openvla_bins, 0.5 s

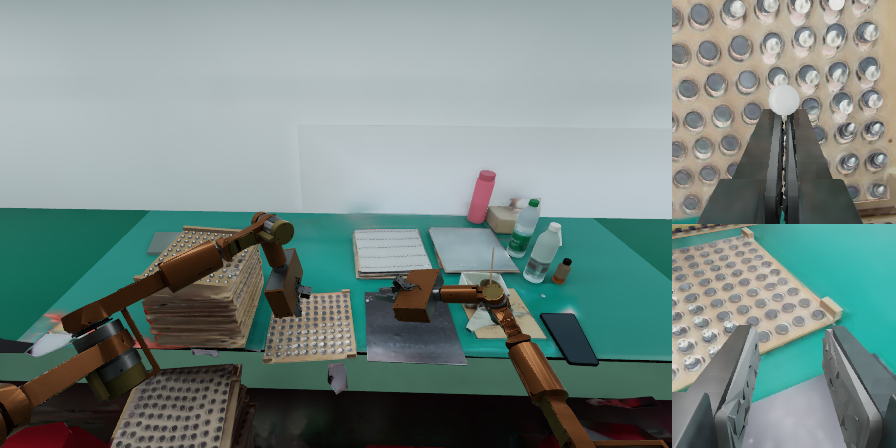R 126 193 882, -80 13 58, 46 -49 74, 21. L -100 231 842, 21 83 51, -7 54 -84, 0. Base. Camera 742, 0 -84 -54

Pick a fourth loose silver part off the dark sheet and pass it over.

144 132 145 129 143 138 61 114 136 132 128 120 137 0 128 128 128
